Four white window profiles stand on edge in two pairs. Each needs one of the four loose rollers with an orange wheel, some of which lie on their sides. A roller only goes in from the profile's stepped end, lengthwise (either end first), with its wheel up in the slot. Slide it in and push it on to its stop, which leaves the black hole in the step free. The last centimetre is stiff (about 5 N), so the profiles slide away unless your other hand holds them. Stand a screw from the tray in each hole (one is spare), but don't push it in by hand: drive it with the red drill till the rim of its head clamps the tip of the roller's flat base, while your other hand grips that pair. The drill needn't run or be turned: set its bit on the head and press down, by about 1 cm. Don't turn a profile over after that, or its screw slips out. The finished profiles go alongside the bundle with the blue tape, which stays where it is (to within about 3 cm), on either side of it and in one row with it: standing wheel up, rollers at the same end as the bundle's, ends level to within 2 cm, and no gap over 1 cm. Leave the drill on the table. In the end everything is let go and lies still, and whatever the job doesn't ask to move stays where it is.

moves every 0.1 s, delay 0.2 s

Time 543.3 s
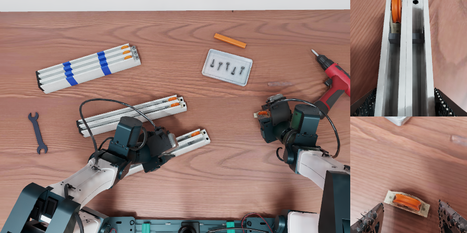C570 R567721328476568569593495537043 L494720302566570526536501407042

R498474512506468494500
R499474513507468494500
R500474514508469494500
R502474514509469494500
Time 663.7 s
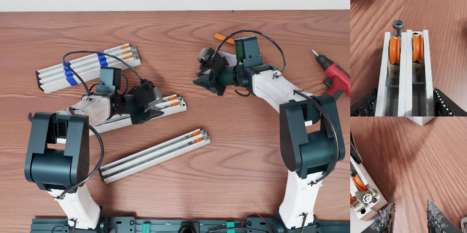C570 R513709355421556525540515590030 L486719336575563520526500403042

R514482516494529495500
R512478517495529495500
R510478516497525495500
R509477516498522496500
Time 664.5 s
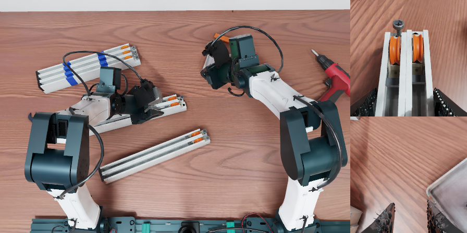C570 R520711362447572544579523557030 L486719336575563520526500403042

R505485514500515497500
R506488513500515497500
R506490513499515497500
R507493513498515496500
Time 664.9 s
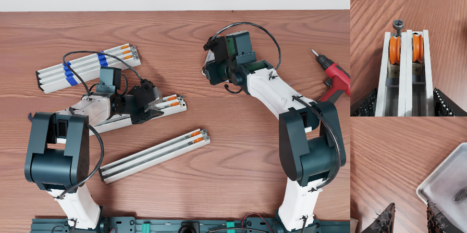C570 R522710364456576548587522545030 L486719336575563520526500403042

R507493513499515496500
R507491514500516496500
R508491515498519495500
R510491517497523494500
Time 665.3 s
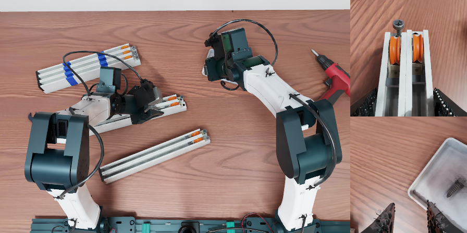C570 R524711366465580549592521533030 L486719336575563520526500403042

R512490520497526494500
R515490521497528494500
R516490522498529493500
R517491522498529493500
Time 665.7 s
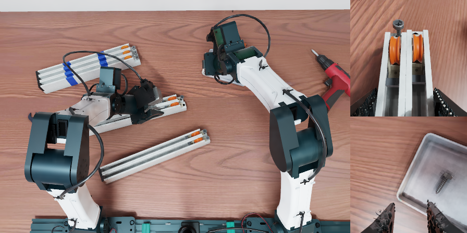C570 R526712369480587546598516512030 L486719336575563520526500403042

R515492519500526494500
R513494517501522495500
R512495514501518495500
R510495513501516495500
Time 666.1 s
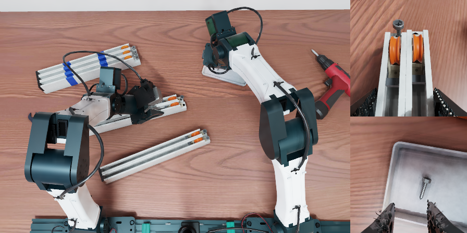C570 R530713373496591542599509488030 L486719336575563520526500403042

R509499512501515495500
R508501512502513495500
R507502510502511496500
R506501509502509496500
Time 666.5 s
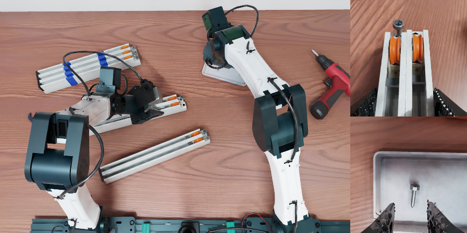C570 R534716375508593536596503471030 L486719336575563520526500403042

R505497508503508497500
R504496508504505497500
R503496506504504498500
R502498506504502498500
